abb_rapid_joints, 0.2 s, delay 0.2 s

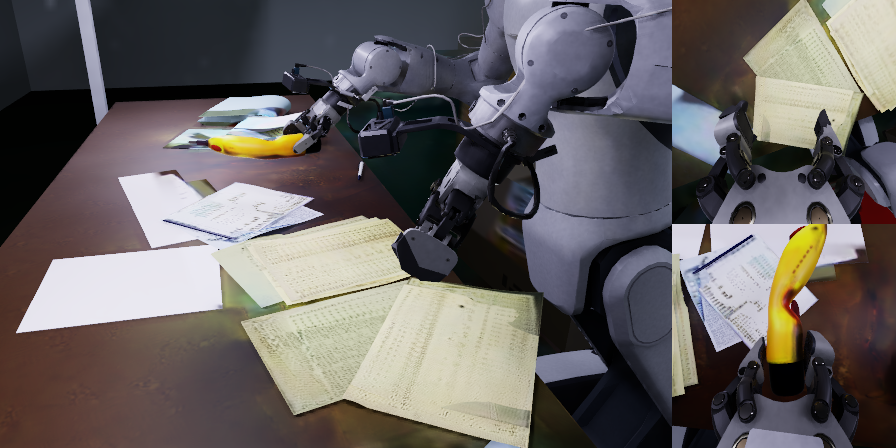R joints -96 -43 97 -125 -49 11 56, 439 -341 107, 75 6 -66, 16 -98 9, 51. L joints 73 -13 -76 -128 14 15 -64, 385 291 158, 45 -17 -88, -41 -91 -3, 85. Camera 585 811 433, -19 -90 -40, -98 20 0
T_ROB_R: MoveAbsJ [-96.4,-42.7,97.4,-124.6,-49.4,10.9,56.3], vmax, fine, tool0;
T_ROB_R: g_MoveTo 51.1;
T_ROB_L: MoveAbsJ [72.5,-12.5,-75.7,-128.4,14.5,15.1,-63.5], vmax, fine, tool0;
T_ROB_L: g_MoveTo 85.0;

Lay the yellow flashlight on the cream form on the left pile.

T_ROB_R: MoveAbsJ [-85.8,-38.7,85.3,-122.8,-49.8,-10.2,51.1], vmax, fine, tool0;
T_ROB_R: g_MoveTo 10.6;
T_ROB_L: MoveAbsJ [61.8,-23.4,-68.1,-124.3,23.2,-11.9,-62.9], vmax, fine, tool0;
T_ROB_L: g_MoveTo 86.0;
